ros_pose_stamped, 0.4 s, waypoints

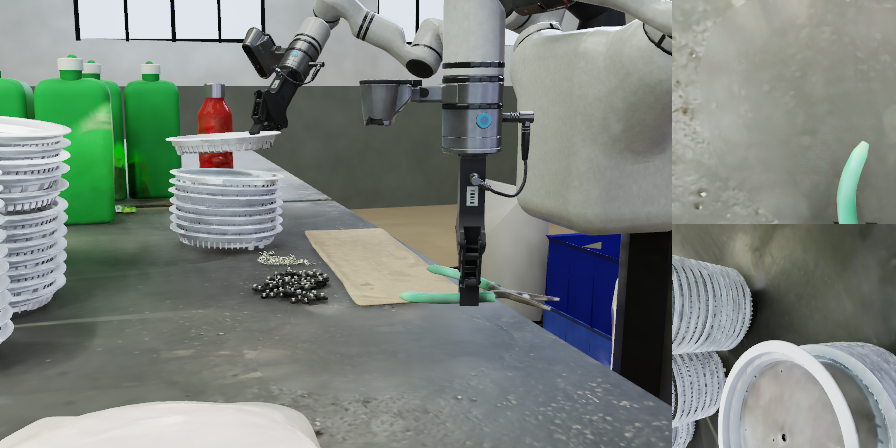R 426 -358 181, 50 50 -71, -50 -50 -71, 9. L 300 269 58, -1 0 -100, -34 -94 1, 16. Camera 590 927 253, -23 -96 -18, -97 23 0
right_pose: {position: {x: 0.4262, y: -0.3582, z: 0.1813}, orientation: {x: -0.852, y: 0.356, z: -0.147, w: 0.354}}
right_gripper: {position: 0.0089}
left_pose: {position: {x: 0.3003, y: 0.2687, z: 0.0578}, orientation: {x: 0.985, y: -0.173, z: -0.003, w: 0.002}}
left_gripper: {position: 0.0164}

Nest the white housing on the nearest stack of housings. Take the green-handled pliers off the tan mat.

right_pose: {position: {x: 0.4245, y: -0.3569, z: 0.1707}, orientation: {x: -0.850, y: 0.347, z: -0.168, w: 0.359}}
right_gripper: {position: 0.0000}
left_pose: {position: {x: 0.3003, y: 0.2687, z: 0.0578}, orientation: {x: 0.985, y: -0.173, z: -0.002, w: 0.002}}
left_gripper: {position: 0.0000}
